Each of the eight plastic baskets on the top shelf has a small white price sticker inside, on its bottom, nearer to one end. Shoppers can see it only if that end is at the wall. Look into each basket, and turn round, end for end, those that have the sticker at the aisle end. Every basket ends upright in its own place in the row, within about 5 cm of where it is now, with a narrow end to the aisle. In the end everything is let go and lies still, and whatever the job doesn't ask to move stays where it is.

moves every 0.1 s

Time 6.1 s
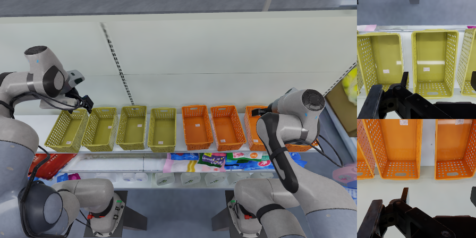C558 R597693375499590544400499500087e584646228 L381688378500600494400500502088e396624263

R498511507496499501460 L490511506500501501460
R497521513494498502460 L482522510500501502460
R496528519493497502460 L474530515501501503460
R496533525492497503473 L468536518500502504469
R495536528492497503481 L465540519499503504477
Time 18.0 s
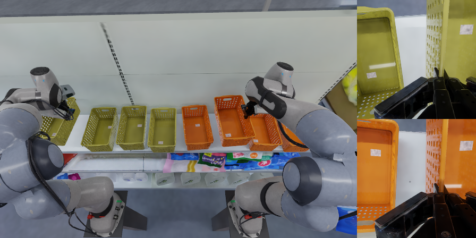C558 R587721389481598493402480493003e591621279 L340722393481598495402482509003e392620289

R500499499500478501497 L501500499501478501497
R500499499499457502497 L500499499501456503497
R500499499498442503497 L500500500500439504497
R500499502498432504497 L499501502499428505497
R501500505497428504497 L498503505499424505497
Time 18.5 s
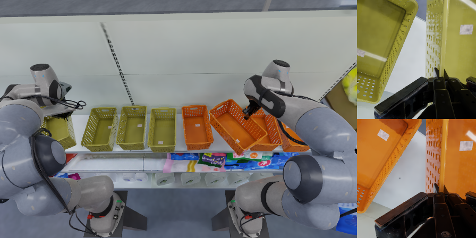C558 R587720387485598486423480439003e591620281 L341720391485598486415480451003e392620292

R502502507496426503497 L497504506498422505497
R502503507496426503497 L496504506498421505497
R502502507496426503497 L496504505498421505497
R502502506496426503497 L496503505498421505497
R502501505496426503497 L496502504498421505497
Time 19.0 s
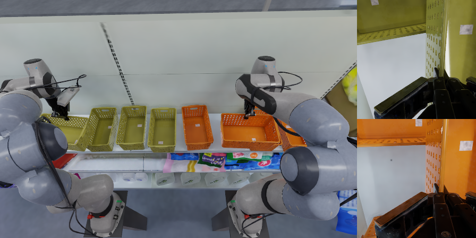C558 R587721387499598479496479402003e591620287 L342721392499597478486478404003e390621302

R502500504496426503497 L497501503498421505497
R502500503496432503497 L497501502498427504497
R502500501496438503497 L497501501497434504497
R493500501497450503497 L488502501497447503497
R484500501498459503497 L479502502497457503497
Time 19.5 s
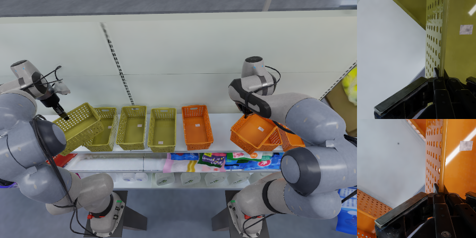C558 R588721389514597482569477432003e591620287 L342721393513598483565478427003e388621304

R471501502499465503497 L466503505498463502497
R462500502499468503497 L456504508498466502497
R456500502500468502497 L450505510498467502497
R454500503500468502497 L447506512497467502497
R455503504500468502497 L447507514497467502497
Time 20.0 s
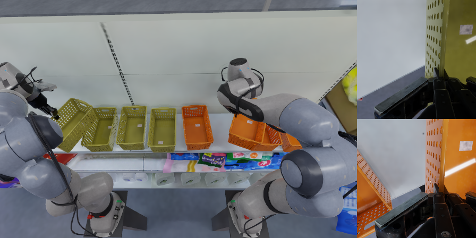C558 R574721391518598488591479464003e591620288 L328720394518598489589479459003e384622307

R456505504499469502497 L447508514497468502497
R460513505499472501497 L449513514497470502497
R461520507499474501497 L450519513497473502497
R468532508498480500497 L457529512497478502497
R474541509498484499497 L462538512498483502497
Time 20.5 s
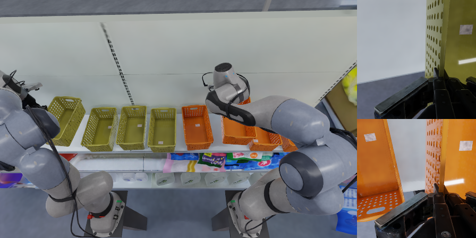C558 R557724392518598496598482496003e589620290 L310725397520598494597480490003e376627317

R483549508497490499497 L472546511498488502497
R490553507497493499497 L480551509498492502497
R495551506497496499497 L487550507498494502497
R498549505497497499497 L491548505498495502497
R499543504497498499497 L493542503499496502497
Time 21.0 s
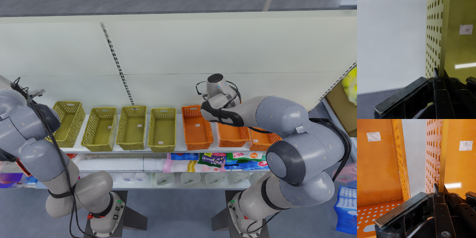C558 R554741394519598497598481502003e583621298 L305741400520598495598480496003e371632325

R501538504498498500497 L495538501499496502497
R501533504 L497533500499497502497
R502529504 L499529499
R502521503 L500521499
R502518502 L500518499
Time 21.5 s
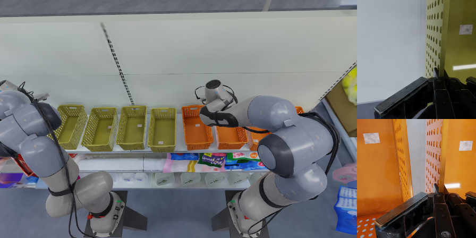C558 R553750395519598497598481503003e579622304 L304751401520598494598480498003e369635330

R502517502 L500517498
R502515502 L500514498
R502516501 L500515498
R502516501 L500515498
R502514501 L500514498
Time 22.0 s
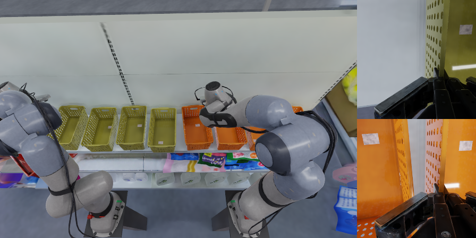C558 R553753395519598497598481503003e578622305 L304754402520598494598480499003e369636331

R502514501 L500514498
R502514502 L500514497
R502514502 L500513497
R502514501 L500513497
R502513501 L500512497
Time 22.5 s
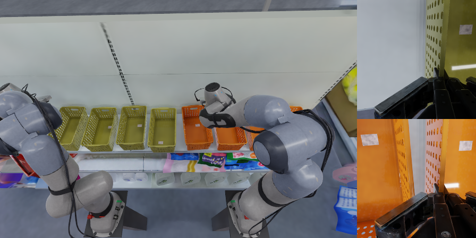C558 R553755395519598497598481503003e577622307 L304756402520598494598480499003e368637332

R502513501 L499512498
R502511501 L499510497
R502510500 L499509497
R502509500 L500508497
R502508500 L500507497
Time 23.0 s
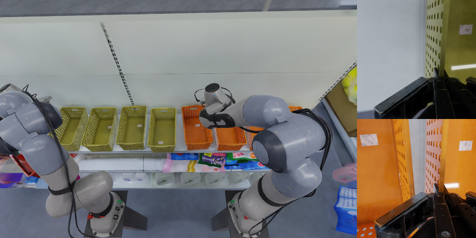C558 R554756395520598497598480503003e576623307 L304757402520598494598480499003e368637332

R502508500 L500507497
R502508500 L500506497
R501507500 L501504498
R500506500 L500502499
R498503501 L500502499
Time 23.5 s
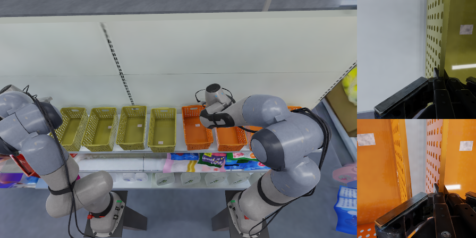C558 R555758395519598496598481503003e576623308 L304758401519598495598481499003e368637332

R498501501 L501502499
R498501501 L501502499
R498501501 L501501499
R498500501
R498500501
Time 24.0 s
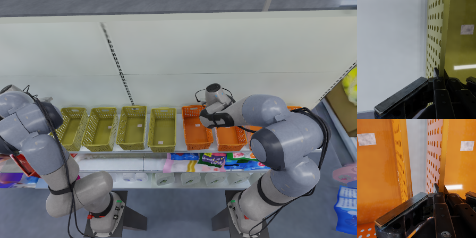C558 R554758395519598495598481504004e576623309 L304759401519598494598481499003e368637332

hold
hold
hold
hold
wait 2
R500500499499500499516 L500501499500500500516
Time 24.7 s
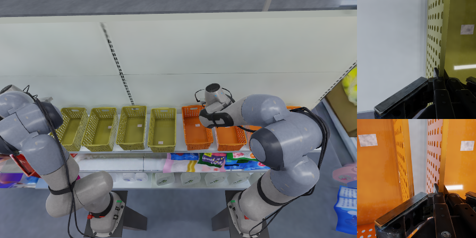C558 R554758396519598496598481504004e575623309 L304759401519598494598481499003e368637332

R500500499499500499516 L500501499500500500516
R501500499499500499516 L500501499500500500516
L499499501500500500505
R501498500 L497496503
R501498500 L497495504
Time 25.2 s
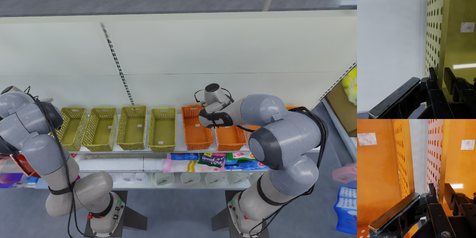C558 R554759395519598495598481504020e575623310 L305760400519598494598481499019e368637332

R501498500 L497495503
L497495503
L498496502
L499497501
hold
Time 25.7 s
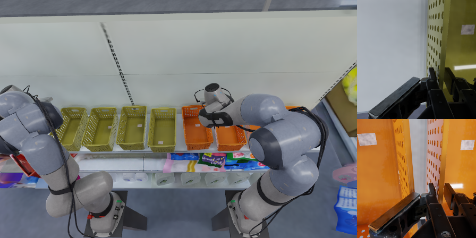C558 R554758396520598494598481504020e575623310 L304759401518598495598482499019e368637332

R499492500 L499493499
R498485500 L498486499
R494467501 L495468500
R490450501 L492452499
R490448499502507502500 L500446497499507500500
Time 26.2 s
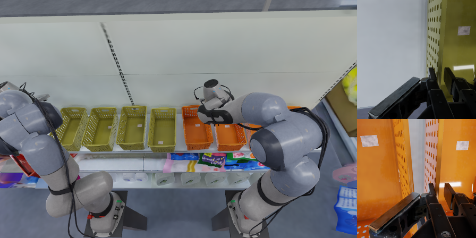C558 R553752397521598493598479504020e576623308 L302751403519598495598481499019e369636331

R492452497502515503500 L508447493499514501500
R499463492502521503500 L524461488499521502500
R505472490502525503500 L537474484499525502500
R512479488502526502505 L546486480499527502505
R518483487502527502505 L552493476499527502505
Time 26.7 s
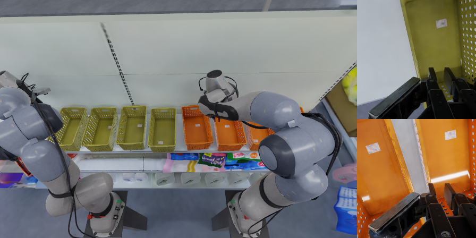C558 R553740396517598490596481480023e580621302 L310738402516598492596482476021e375630324

R521486486502527503505 L553496475500527502505
R523488484502527503500 L552497475501528503500
R523491483503527503500 L551497478502528504500
R523493482503527503500 L550498480502528504500
R523495483503527503500 L550498483503528504500
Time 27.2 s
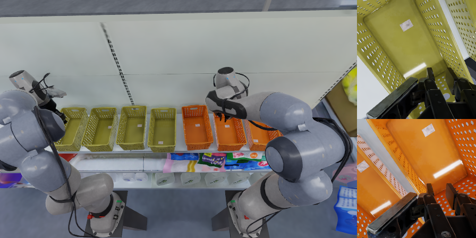C558 R561737394513598487585483451025e584621299 L329737398512598487584483448024e382625315

R523495484503527503500 L549498485503528503500
R523496487504527503500 L548499488503528503500
R522497490504527503500 L547499490503528503500
R521498493505527503500 L546500493504528504500
R521499497505528502500 L546500496504528504500
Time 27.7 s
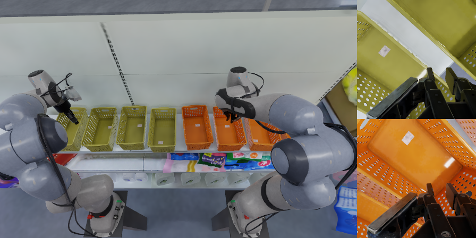C558 R570736393508599486565484426025e587620296 L347737397508599487564485424024e388622307

R521500500506528502500 L545500497504528503500
R521501502506527502500 L545500497504528503500
R521501503506527502500 L544500497504527503500
R521501503506527502500 L544500498505527503500
R520502504506527502500 L544500497505528503500
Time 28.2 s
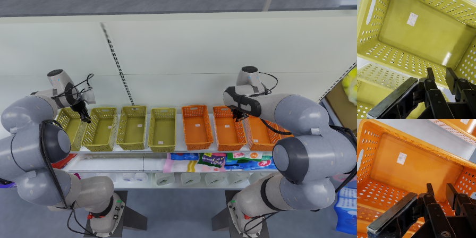C558 R579737395504599488539487409025e588620295 L366738399505599489537488408024e392621302

R520503504506527501500 L543500497505528503500
R520504504506527501500 L543500496505528503500
R519505504506527500500 L543500495505528502500
R518506503505528500500 L543500494505527502500
R518506502505528500500 L543501492505527501500
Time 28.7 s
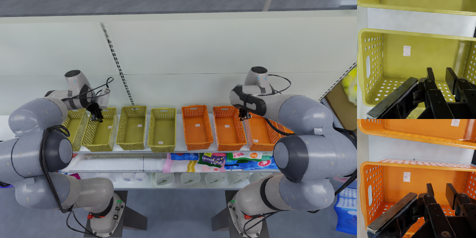C558 R587737398501600492508492401025e589620295 L383738400502600492507492401024e395620298

R517507501505527500500 L543501492505527501500
R516507500506527500500 L544501491505527500500
R514508499506527499500 L545500491505527499500
R513508498505527499500 L546500491505527499500
R512507497505527498500 L547501492506527498500
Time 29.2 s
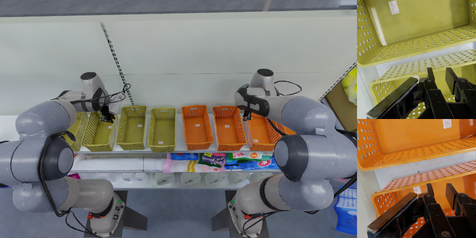C558 R593739399501600495476495403025e590620295 L400739400501600496475496403024e397620296

R512506497505526498500 L548501492506526497500
R511505498505526497500 L548502491505526496500
R511505498505526496500 L547502491505526496500
R510505498505526495500 L547502491505526496500
R510505497505525494500 L547502492505526497500
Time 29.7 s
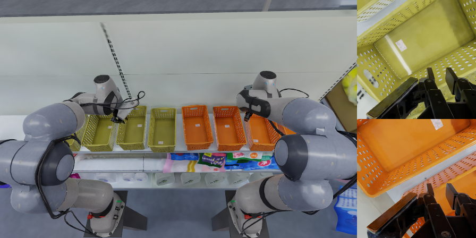C558 R596741399502600498446499416025e590620294 L418740399504600499446501416024e398620295

R510505497505525494500 L547503492504526497500
R509505497505525494500 L548504493504526496500
R509505497505525494500 L545506494504526496500
R508505497504525494500 L543508495503526496500
R508505498504525493500 L537510496503526496500
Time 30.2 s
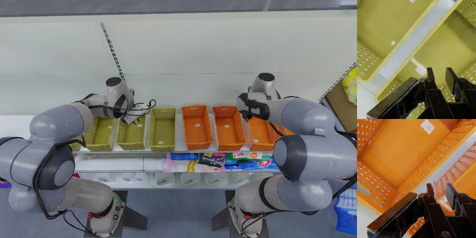C558 R598742398506600499422504437025e589620294 L435740397508600501423507437024e399620295

R507505498504525493500 L534512497502526495500
R507506499504525493500 L529512499502526495500
R507507499504525493500 L526511500502525495500
R506507500503517494500 L518509502502518497500
R506507500503517494500 L516508503501518496500
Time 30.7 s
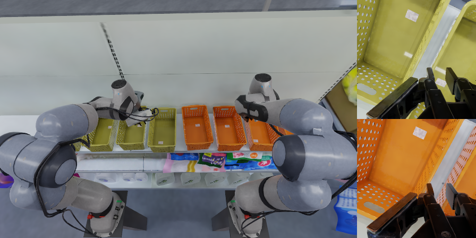C558 R599743398511599498408509462025e588620294 L443743395513599500409512460024e400620297

R506507501502519494500 L515507504501520496500
R506507501502515495500 L513505504501517496500
R506506501502517494500 L512506504501518496500
R506506501501519494500 L512506504501520496500
R506504502501515494500 L510506504501516497500
